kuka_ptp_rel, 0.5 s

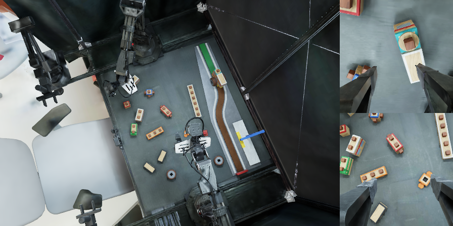R joints -4 -28 27 5 46 9, 7 -105 276, -1 69 -72, 97 -18 -18, 62. L joints -35 -10 37 0 64 41, -146 249 91, 1 2 -100, -23 97 2, 46. Camera -107 -197 1349, 8 18 -98, 93 -37 1

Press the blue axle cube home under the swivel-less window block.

R: GRIP(62.6)
L: PTP_REL {A1 9.33, A2 -0.03, A3 -1.48, A4 -0.47, A5 1.66, A6 29.36}
L: GRIP(60.3)
